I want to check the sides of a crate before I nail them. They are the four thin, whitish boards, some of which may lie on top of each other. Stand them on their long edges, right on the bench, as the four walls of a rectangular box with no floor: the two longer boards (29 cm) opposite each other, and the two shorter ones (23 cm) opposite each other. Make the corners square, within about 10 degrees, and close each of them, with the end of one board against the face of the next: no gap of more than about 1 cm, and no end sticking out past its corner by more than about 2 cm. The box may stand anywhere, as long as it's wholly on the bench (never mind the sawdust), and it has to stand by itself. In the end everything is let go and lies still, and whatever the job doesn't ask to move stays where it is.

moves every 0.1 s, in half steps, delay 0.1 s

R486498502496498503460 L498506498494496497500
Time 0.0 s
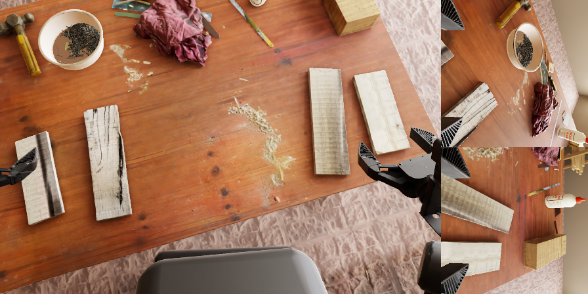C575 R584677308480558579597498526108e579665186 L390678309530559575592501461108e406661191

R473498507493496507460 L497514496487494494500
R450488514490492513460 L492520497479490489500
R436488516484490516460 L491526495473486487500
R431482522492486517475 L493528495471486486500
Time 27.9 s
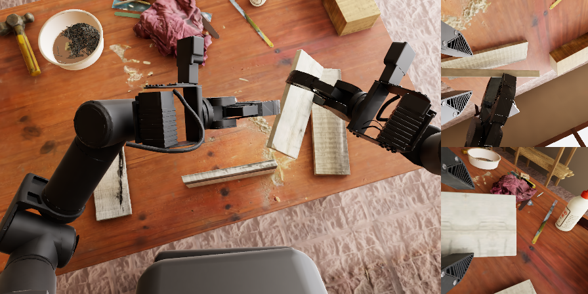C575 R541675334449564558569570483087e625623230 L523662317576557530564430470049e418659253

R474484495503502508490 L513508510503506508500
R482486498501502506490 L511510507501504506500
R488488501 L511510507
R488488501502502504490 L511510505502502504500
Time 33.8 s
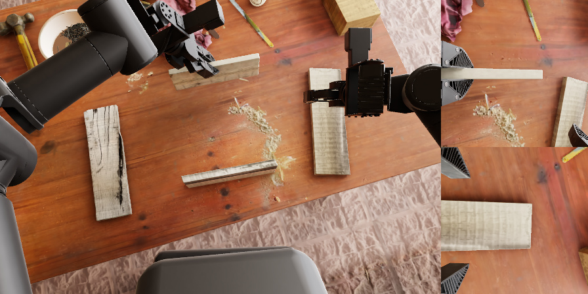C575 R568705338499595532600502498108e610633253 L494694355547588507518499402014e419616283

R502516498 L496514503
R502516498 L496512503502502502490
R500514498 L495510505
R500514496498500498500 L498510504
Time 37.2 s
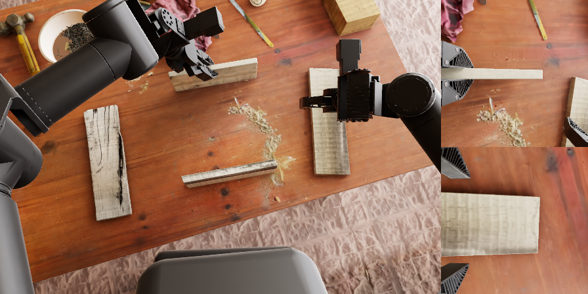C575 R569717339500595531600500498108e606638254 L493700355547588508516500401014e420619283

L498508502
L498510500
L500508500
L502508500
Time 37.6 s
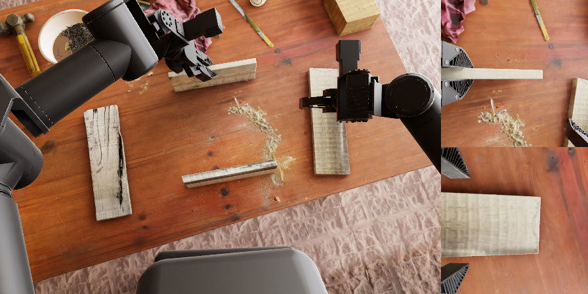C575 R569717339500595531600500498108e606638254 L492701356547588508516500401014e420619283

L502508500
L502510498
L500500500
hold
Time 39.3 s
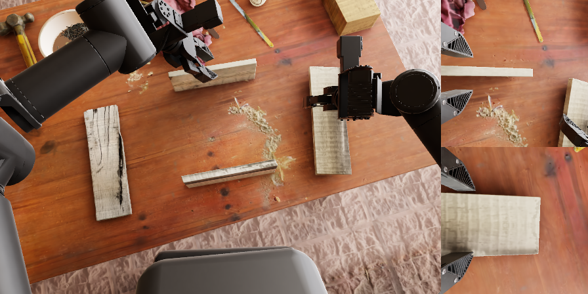C575 R568712338500595530600500498083e607636254 L493691355547588508517499402047e418615283

R488436503503500510490 L522424470492474485500
R482446500502500514490 L525452461488472482500e478530485
R472452499504498519490 L527470459488470482500e484550482
R472460497504498519490 L528482455486468480500
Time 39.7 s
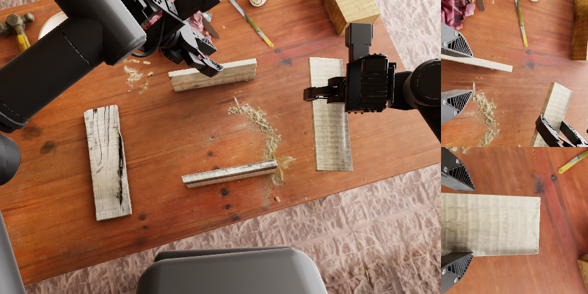C575 R564701338491595531600510498083e610633253 L496677350553584512535491407047e413615281

R472466495504500519490 L527482457488470480500
R472470495504500521490 L523482460488470480500
R472472495502498520490 L525482459488470480500
R472472495502498518490e506506487 L527480457488468480500
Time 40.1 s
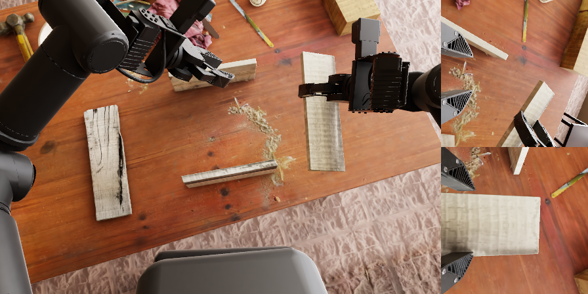C575 R557694337477592533597524500083e612632250 L501673341560578519554479418047e411627277

R470472494504500519490e504508484 L529482457486470480500e492550469
R467474492504500521490 L527482459484470480500e472530466
R469474492502498520490 L512490465488468484500
R472472495502498520490 L521492456488468482500
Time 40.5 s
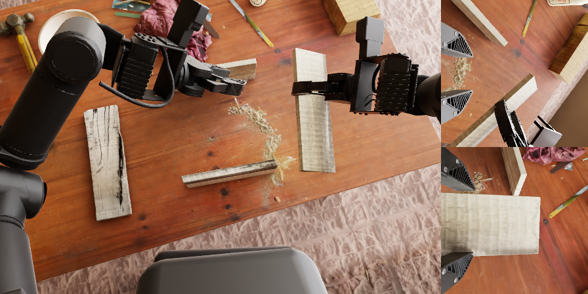C575 R550689336464587534593538501083e613634248 L507668333565572526567464435047e411637270

R470470494502500520490 L521490456486468484500
R471472492502500520490 L524488454486470482500
R471472492504498521490 L521486456488470482500
R473472493504500519490 L522488454486470482500
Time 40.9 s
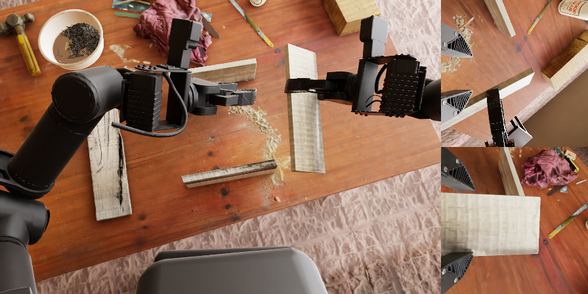C575 R543684335451580535586552502083e614634246 L512665325566566536574450455047e409648261

R470472494502500518490 L524486453486470482500
R469472492502498520490 L526484451488470482500
R468472494504498521490 L526484453488470482500
R466472494504500521490 L526484453486470480500
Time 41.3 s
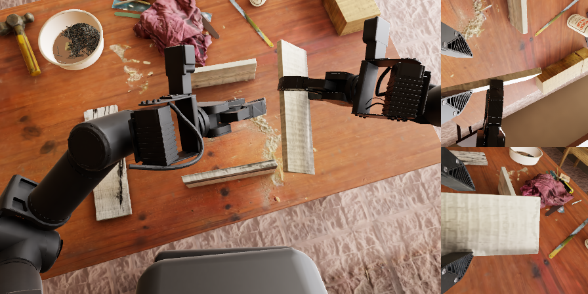C575 R537679334440572536578563504083e615635243 L516661317564562546575438478047e412658250

R466472494502500520490 L526484453486470480500
R473476493502498516490 L532504482491484493500
R482482496501498512490 L537522509496498503500
R486486496501500508490 L527526527499498508500
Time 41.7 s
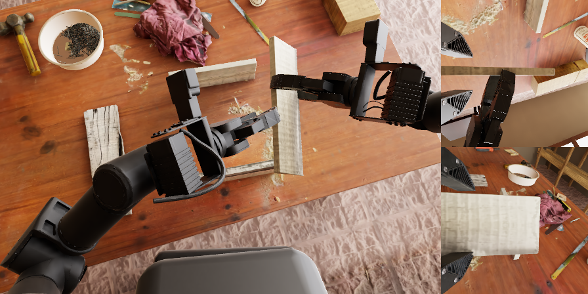C575 R531674333432563536569572505083e615637241 L522660313561560552572431494047e420666242

R490490499501500506490 L520518517501500506500e505488529
R492492497 L517516512e495486526
R494492499502500504490 L510516515500500504500
R494492499 L508514513
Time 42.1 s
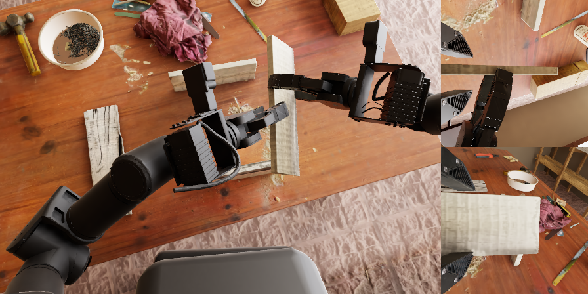C575 R529673332429560537567574506083e614637241 L526664316559562552575434494047e422664247

R496494500 L509510509500500502500
R496494500 L509508507
R496494500500498502490 L509508505500500502500e496490516
R496492500 L507508505e494488515
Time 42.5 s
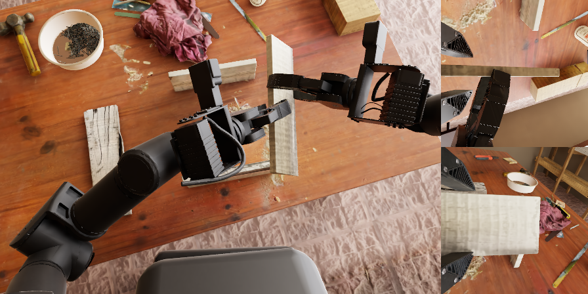C575 R529673332429560537566575506083e614638240 L527666318558563552576435494047e424664249

R496492500500500504490 L505508507
R494494497e497508496 L503508506500500502500
R496496498 L503506504
R496494498
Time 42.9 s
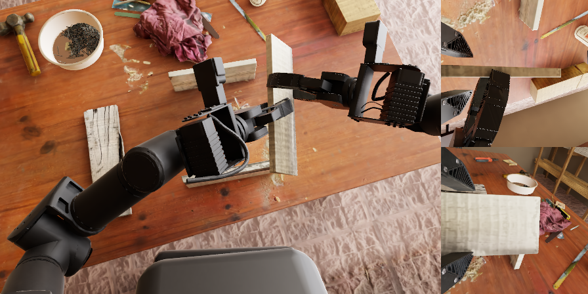C575 R528672332428559537565576505083e614638240 L528667320557563552576436494047e423662251

R498496498
R498496498
R498496500
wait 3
L498500500500500500460
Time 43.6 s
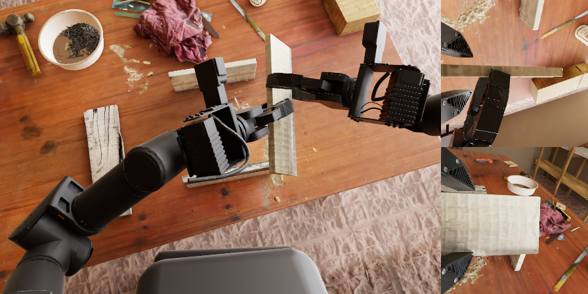C575 R528672332428559536565576506083e614639240 L529667320557563552576436494047e423662251

L496502500500500500460
L496502502500500500462
L498500500500500500481
L500500498500500500486
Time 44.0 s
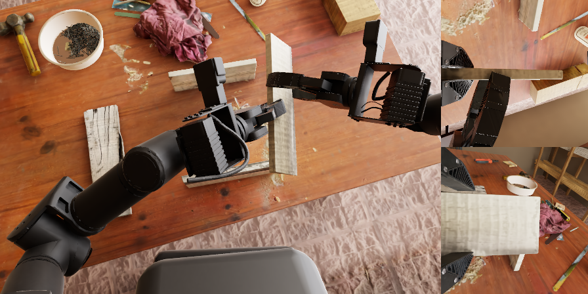C575 R528671332428559537565576506083e614639240 L528668320557563552577436494015e423662251

L500500498500500500486
R500502498500500500525 L500498498500500500486
R500500498500500500525
R500502498500500500522
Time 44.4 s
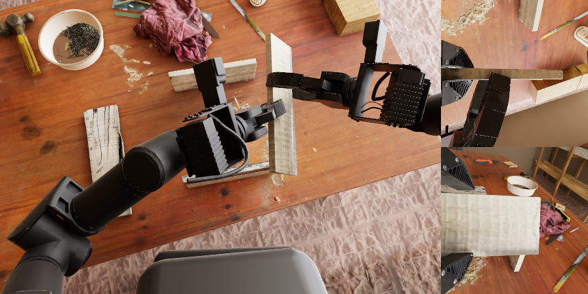C575 R528671332427558537564576506091e614639240 L528668320557563552577436494015e423662251

R504502500500500500510
R518494498 L478500499499498506490
R533486496 L456500499498496514490e473482511
R545480493 L435498502498494518490e460476515
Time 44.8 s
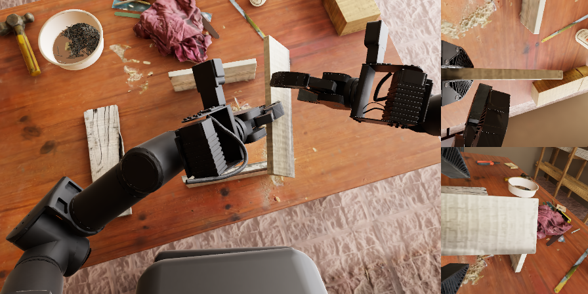C575 R529670331427558536564577506108e615637240 L525668319555566552579438495015e422662251

R549476492 L429496502498494520490
R549476492 L429496502498494520490
R551476492 L427492503500494520490
R552476490 L425492503500494520490
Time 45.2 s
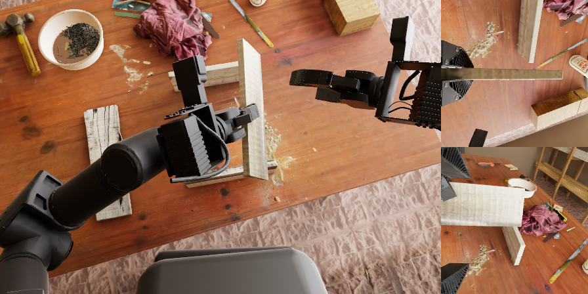C575 R538665329427558536564577506108e619632237 L512669318542574552587450500015e414657253

R551476492 L427494503498494520490e447454518
R551476492 L427494503498492520490e443446521
R552476490 L423496503499492522490
R549476492 L430496500498494520490
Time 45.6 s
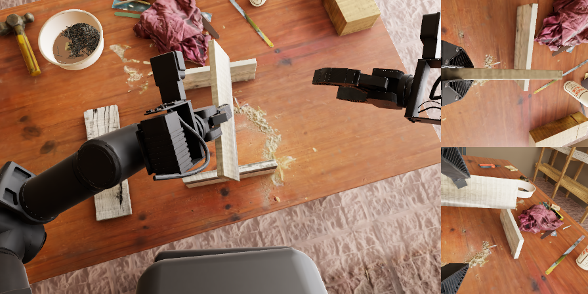C575 R547660327427558536564577506108e623625233 L497668317529581551593463505015e405648256

R543480493 L425496503497494522490e435406524
R535484494 L423494503499494524490
R531486494 L425494505501494522490
R519492496 L425498503499494522490
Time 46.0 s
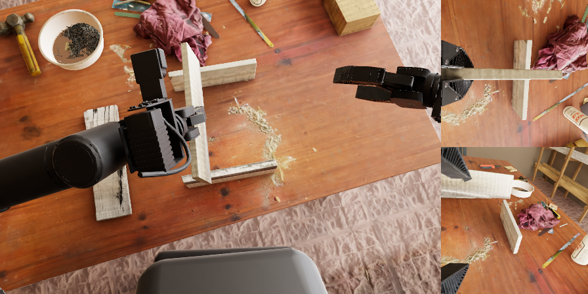C575 R555656326427558536564577506108e626620231 L482669317515586549597478510015e393632260

R508498499 L423504501497492522490e462422499
L425504503497492522490
L441526503500494518490
L453550504500494516490
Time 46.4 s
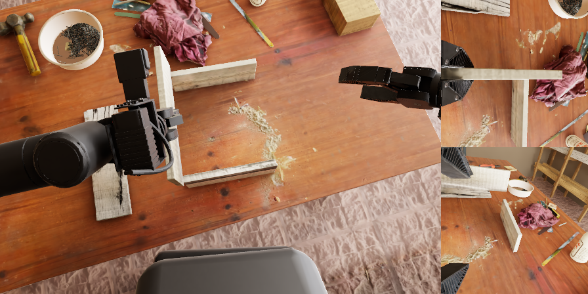C575 R556655326427558536564577506108e626619230 L468670316500588548599492514015e387620260

L464560500496496514490
L482564502497496508490e502502502
L500566504e509506507
L506564503
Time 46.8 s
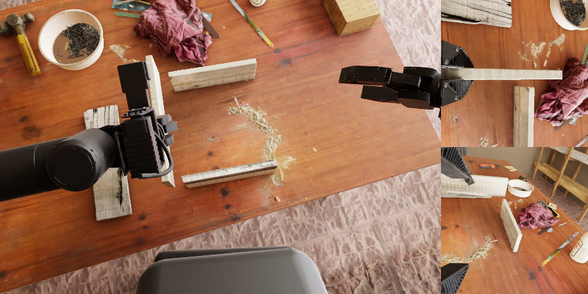C575 R557655325427558536564577506108e626619230 L464682317493588547599500516015e387621259

L502540502
L502534500
L503532504
L504534500e507498511
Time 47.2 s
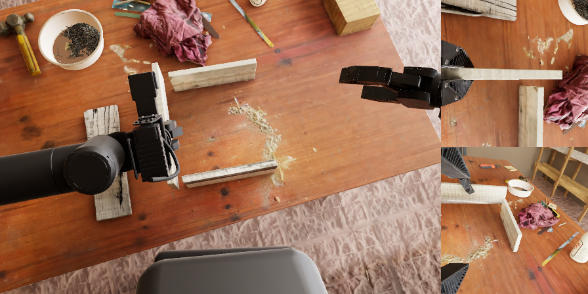C575 R557655325427558536564576506108e626619230 L465691317492588547599500516015e389623260

L502528502e507492511
L499518506
L499514506
L500512504
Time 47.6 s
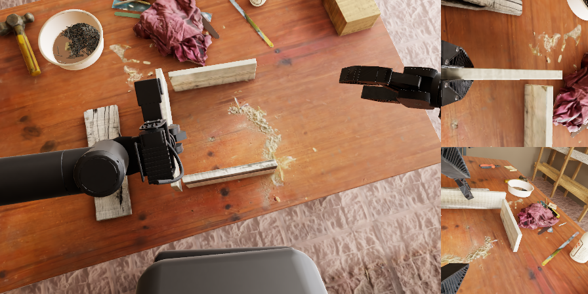C575 R557655325427558536564577506108e626619230 L466696317492588547599500516015e390624262

L500512502
L500510504e505490511
L502510504e505486511
L499508506
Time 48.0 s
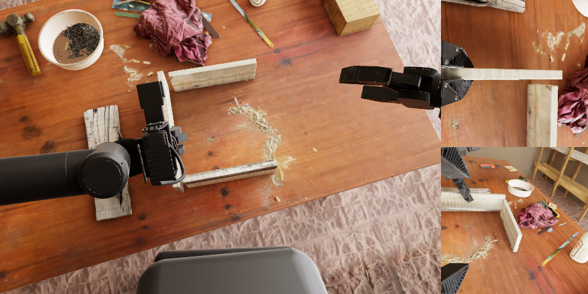C575 R557655325427558536564577506108e626619230 L466699316492588546599500516015e391624263

L497504506
L497500506
L497500506
L498498504
L498498504
L498498504
L498498504
hold
L502500504
L504502502
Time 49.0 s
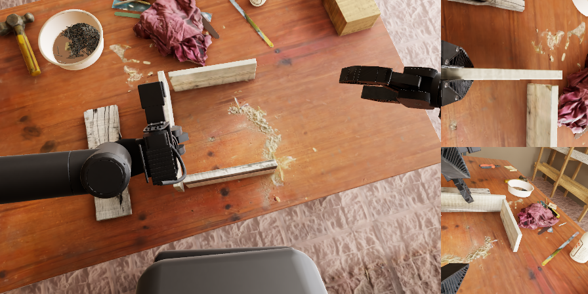C575 R557655325427558536564577506108e626619230 L466700317492588547599500517015e392623264

L510504503
L510506501
L510506501e510490515
L506504499e508484515
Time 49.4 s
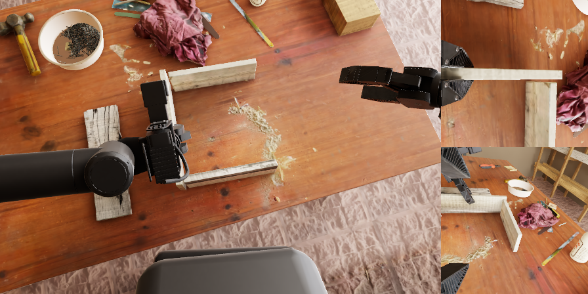C575 R557655325427558536564577506108e626619230 L468700318492588547599500517015e393623265

L504502502
L502506500
L502508498
L502508498
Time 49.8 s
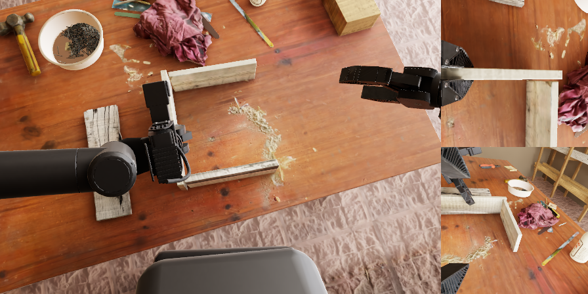C575 R557655325427558536564577506108e626619230 L468701318492588547599500517015e394622266

L502510498
L502510498e505488509
L502510498e505486511
L500500500
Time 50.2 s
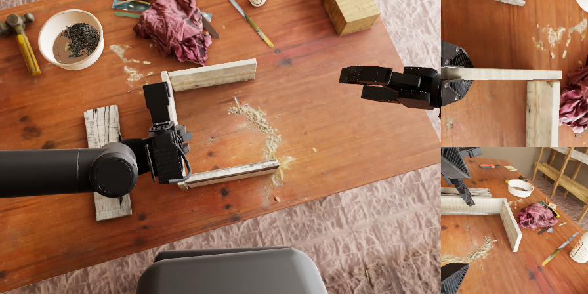C575 R557655325427558536564577506108e626619230 L468702318492588547598500517015e394621267

L500500500
hold
hold
hold
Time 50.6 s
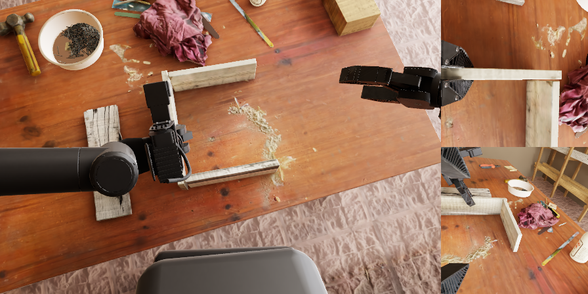C575 R557655325427558536564577506108e626619230 L468702319492588547599500517015e395620268

L500500498500500500540
L500500498500500500540
L500500498500500500540
L500500500500500500540
L500478500500500500540
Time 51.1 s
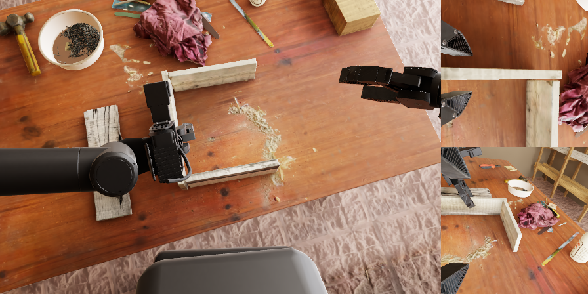C575 R557655325427558536564577506108e626619230 L468702319492588547599500517056e394619268

L500456500500500500540e495468507
L494420503502500500533e486450502
L486400502502500500520
L462430499498498498510
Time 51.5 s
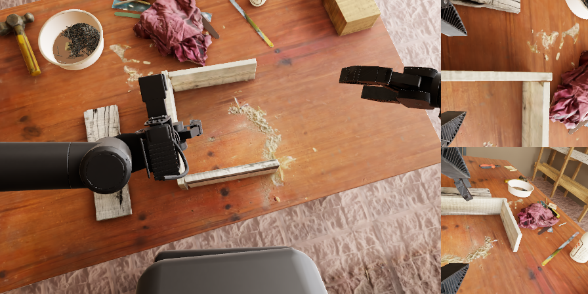C575 R557655325427558536564577506108e626619230 L467692318492588546599500517102e392614267

L440470497496498498500
L432492494494498499500
L434506492494498499500
L434518492494498499500
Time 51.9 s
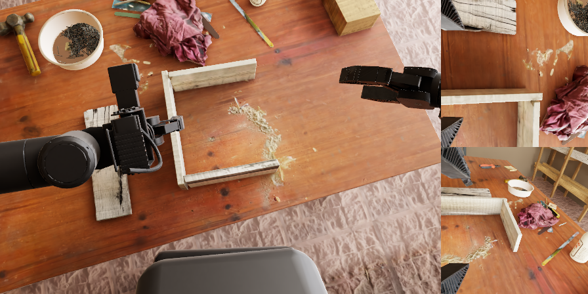C575 R557655325427558536564577506108e626619230 L456686316492590543598500518108e383608259

L431526490492498499500
L431526490492498499500
L429526491492496499500
L429528489492496499500
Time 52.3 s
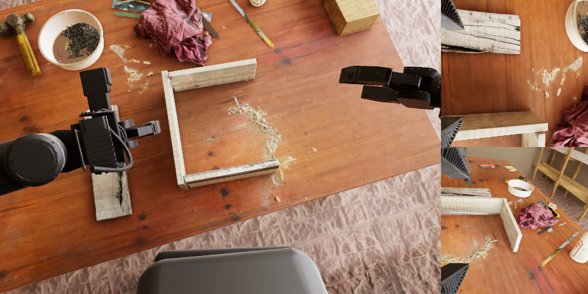C575 R557655325427558536564577506108e626619230 L443691314493592538598500518108e377606249

L431532490492498499500
L434534492492498499500
L440532493494498501500
L458522495
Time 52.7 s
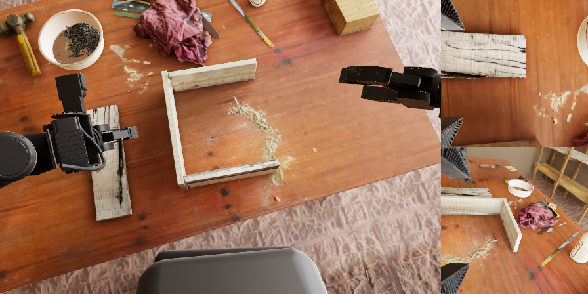C575 R557655325427558536564577506108e626619230 L430697312494594533598500519108e373606241

L478528495
L488534497498500500500
L491536495
L494528497
